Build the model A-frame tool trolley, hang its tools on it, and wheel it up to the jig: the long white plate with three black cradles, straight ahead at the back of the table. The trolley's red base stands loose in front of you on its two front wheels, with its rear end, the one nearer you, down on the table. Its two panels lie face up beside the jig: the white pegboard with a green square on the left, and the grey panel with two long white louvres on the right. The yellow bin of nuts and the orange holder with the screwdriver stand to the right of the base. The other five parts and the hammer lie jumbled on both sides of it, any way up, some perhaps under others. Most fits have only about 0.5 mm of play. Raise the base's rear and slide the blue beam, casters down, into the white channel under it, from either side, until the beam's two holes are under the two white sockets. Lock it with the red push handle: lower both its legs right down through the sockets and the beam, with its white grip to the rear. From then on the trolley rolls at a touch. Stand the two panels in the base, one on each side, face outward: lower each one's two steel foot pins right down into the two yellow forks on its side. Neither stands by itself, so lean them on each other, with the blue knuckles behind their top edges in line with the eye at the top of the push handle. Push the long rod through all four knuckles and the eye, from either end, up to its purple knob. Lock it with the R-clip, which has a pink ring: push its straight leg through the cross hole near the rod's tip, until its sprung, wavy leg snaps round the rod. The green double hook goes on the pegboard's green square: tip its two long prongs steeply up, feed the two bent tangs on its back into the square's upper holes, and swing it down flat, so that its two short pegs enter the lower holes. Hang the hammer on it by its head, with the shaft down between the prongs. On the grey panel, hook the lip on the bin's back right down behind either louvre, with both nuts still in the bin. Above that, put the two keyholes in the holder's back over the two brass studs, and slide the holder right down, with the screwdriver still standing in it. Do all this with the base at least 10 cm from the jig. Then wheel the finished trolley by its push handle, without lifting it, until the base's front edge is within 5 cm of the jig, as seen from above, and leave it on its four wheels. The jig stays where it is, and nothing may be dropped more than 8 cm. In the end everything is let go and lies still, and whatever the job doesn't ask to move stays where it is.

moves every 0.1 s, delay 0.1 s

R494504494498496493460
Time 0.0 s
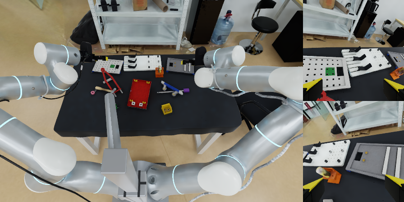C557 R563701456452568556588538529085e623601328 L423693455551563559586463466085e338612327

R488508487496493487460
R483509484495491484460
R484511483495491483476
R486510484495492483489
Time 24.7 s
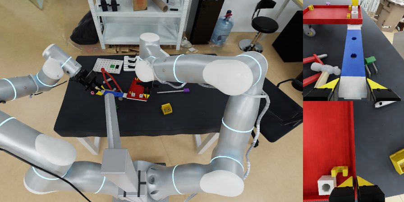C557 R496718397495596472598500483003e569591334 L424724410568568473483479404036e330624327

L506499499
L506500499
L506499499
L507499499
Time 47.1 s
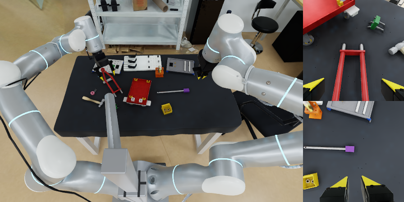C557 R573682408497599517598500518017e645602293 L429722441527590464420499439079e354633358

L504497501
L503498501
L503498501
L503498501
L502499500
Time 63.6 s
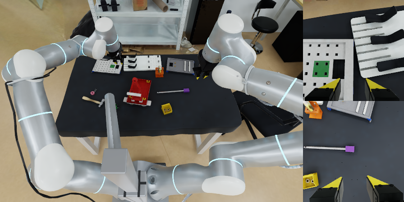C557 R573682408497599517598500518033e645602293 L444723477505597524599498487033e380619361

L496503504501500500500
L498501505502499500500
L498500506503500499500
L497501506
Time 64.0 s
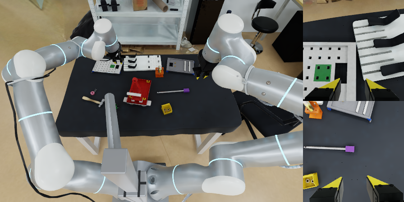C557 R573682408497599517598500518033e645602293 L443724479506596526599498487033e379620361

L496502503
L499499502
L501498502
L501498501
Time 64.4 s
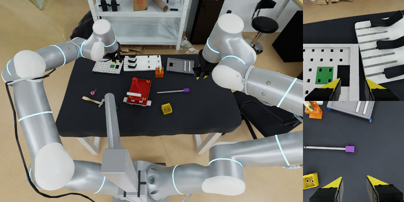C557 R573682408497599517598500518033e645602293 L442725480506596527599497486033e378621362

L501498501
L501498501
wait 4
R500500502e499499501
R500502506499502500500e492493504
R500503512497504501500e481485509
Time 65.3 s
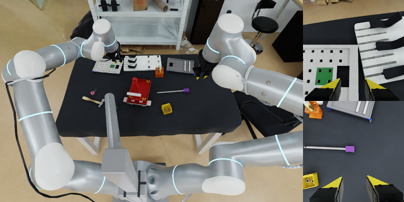C557 R573682408497599516598500518033e644601294 L442725480506596527599497486033e378621362

R500504520496505501500e470477515
R500505529496507500500e458472521
R500507536496510499500e447470527
R498509543497511499500e437471533
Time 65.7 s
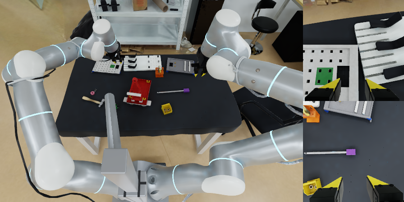C557 R572684416495599511599504510033e632593300 L442725480506596527599497486033e378621362

R497511550498511499500e428475538
R496514555500511498500e421481542
R493516561502511497500e415490546
R489519563503510497500e412500548
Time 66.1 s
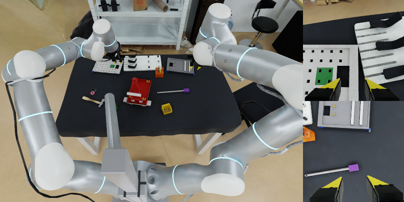C557 R569689435495599510600506495033e605585315 L442725480506596527599497486033e378621362

R484523566505509496500e410511549
R481526566507507496500e412522548
R476530564508505495500e415532545
R472534560508503495500e420540541
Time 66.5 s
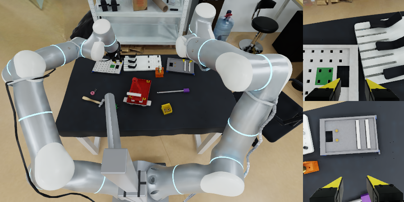C557 R561698459497598517599505484033e572590333 L442725480506596527599497486033e378621362

R467537554508501496500e427546537
R466538547508500496500e435549531
R466538539507498496500e444549525
R468537531506497496500e454546519
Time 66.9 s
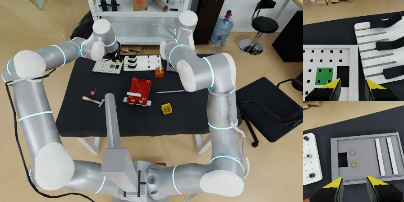C557 R548713479501596528598504483033e546606346 L442725480506596527599497486033e378621362

R472532524505497497500e464540514
R478525517503498498500e474531510
R487515511e485520506
R495505506e494508502
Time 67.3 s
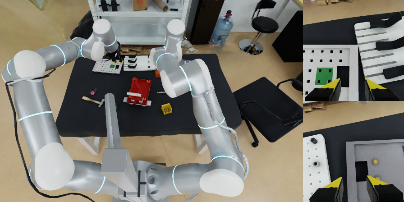C557 R538724487502594533599502486033e533619352 L442725480506596527599497486033e378621362

R500500503
R501498501
R501499501
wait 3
R501513506 L501515504
R501527511 L502529508
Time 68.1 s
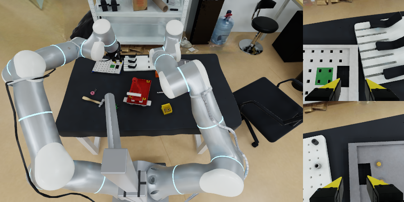C557 R537725489502594534599502486033e532622353 L442725480507596528599497486033e379621362

R501526506 L501528504
R500520503 L501523501
R497512505 L500516504
R498513506 L499516505
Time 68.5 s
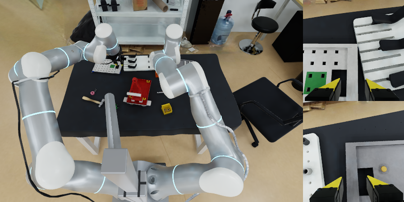C557 R538733492503594534599502486033e533628357 L443733482507596527599497486033e380626365

R499517504 L499519503
R499511502 L499513501
R499505500 L499508500
R498500500501499500468 L498503500501499500467
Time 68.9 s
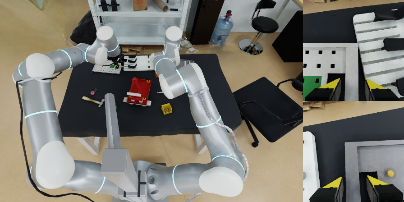C557 R538737493503594533599502486033e533631359 L443737483507596527599497486033e381629367

R498500500501499500468 L498502500501499500467
R499501498499499500482 L498504498500500501482
R499501498499500500483 L498503498499500501483
R499501499500500500483 L498503499499500501483
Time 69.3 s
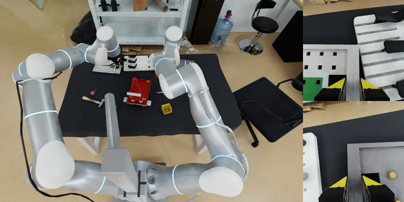C557 R538737494503594534599502487019e533631359 L443737484507596528599497487019e381629367

L498503499500500500483
R499493499 L499494499
R499484499 L499485499
R500476500 L500478500
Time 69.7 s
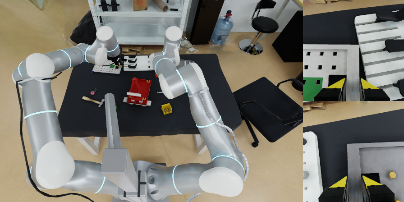C557 R537736493503594534599502487019e533630358 L443737483506596527599497487019e381628367

R501472503 L502471502
R502481503 L502479503
R502491502 L503488503
R501497501 L503494501
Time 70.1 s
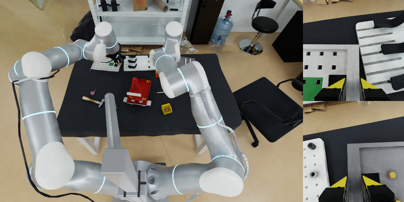C557 R537729493502594534599502487019e533627357 L442730483506596527599497487019e381625365

R501498501 L503495501
R501497501 L503495501
R501497501 L502496501
R501498501 L502497501
R501498501 L501498501
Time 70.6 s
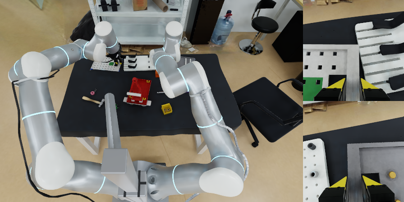C557 R537729493503594534599502487019e533627356 L442730483506596528599497487019e381625365

hold
hold
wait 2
R498476496501500508490 L501477496499500492490
R497452492501501515490 L503454492497500485490
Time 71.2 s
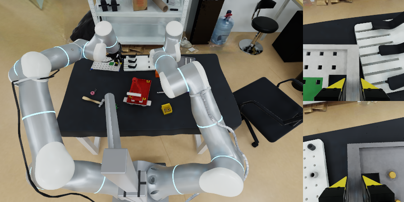C557 R537728493501594534599503487019e535624356 L444728483509596527599495486019e379624364

R496434490502502519490 L499441491498498481490
R493433488503501520490 L499441489498498481490
R489440479502501520490 L503448480497499481490
R487445473502501520490 L507451476497499481490
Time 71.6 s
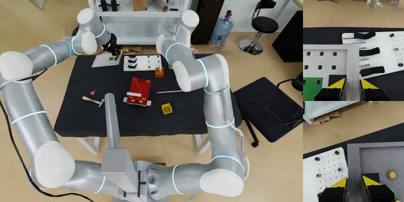C557 R535705489479590537595528486019e548608349 L446707479532592523595470488019e368619357

R483448467502501520490 L511455471497500481490
R480451463502501520490 L512457467497500481490
R478454459501501520490 L513461464497500481490
R478456457501500520490 L514464462497500481490
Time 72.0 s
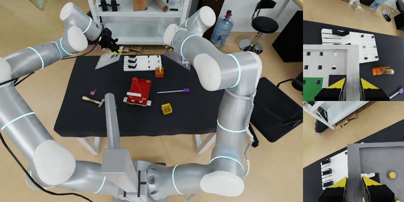C557 R529685477456580541584553486019e563593336 L451688468556580519583444490019e356616348

R481466461502500517490 L512475466497500484490
R484475465501500515490 L509483469497500487490
R485481466500500514490 L509486472497500488490
R491488478500500509490 L505492481498500493490
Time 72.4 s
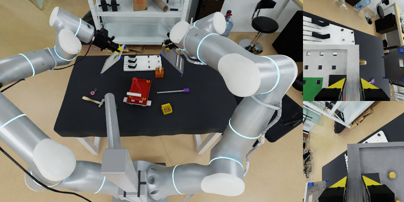C557 R522672463439567544569571487019e577584325 L455677456573566517568427493019e347615340

R490490476500500509490 L505494480498500493490
R487488471501500512490 L508490477498500489490
R485487465501500513490 L508491472497500488490
R486487464501500514490 L509493470497501488490
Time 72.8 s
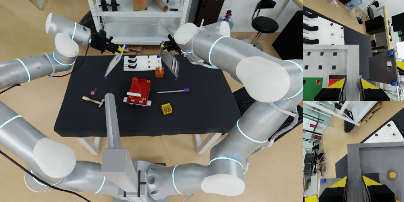C557 R518667454431556545558581488019e588582319 L458672449581556516557418495019e343614335

R485489462501500514490 L509493469497501487490
R486490463500500514490 L509493470497500487490
R484491463500499515490 L510494470496500487490
R483492464501500516490 L513494469496501486490
